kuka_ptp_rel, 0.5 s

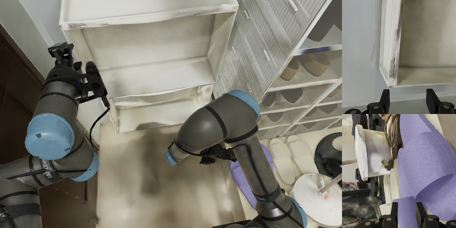R joints -66 -145 -113 -76 54 254, 373 -402 96, -45 -81 -37, 17 33 -93, 26. L joints -76 -69 -115 -13 78 89, 550 192 802, 95 0 -31, -31 -9 -95, 51. Camera 80 -1 1262, 47 -8 -88, -17 -99 0

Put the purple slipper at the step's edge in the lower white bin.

R: PTP_REL {A1 -1.38, A2 -3.52, A3 -0.14, A4 4.16, A5 -1.24, A6 -0.78}
R: GRIP(26.4)
L: GRIP(50.3)
